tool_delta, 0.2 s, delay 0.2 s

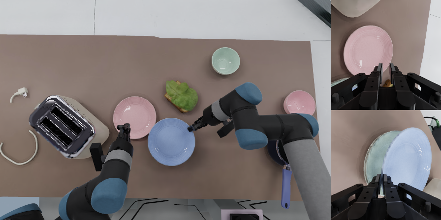R 120 770 40, -50 80 -32, -68 -60 -43, 5. L -136 684 30, -3 80 60, -4 -60 80, 14. Camera 875, 1 99 15, 100 -1 0

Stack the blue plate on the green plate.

R499480524499502501495 L500500500500500500499
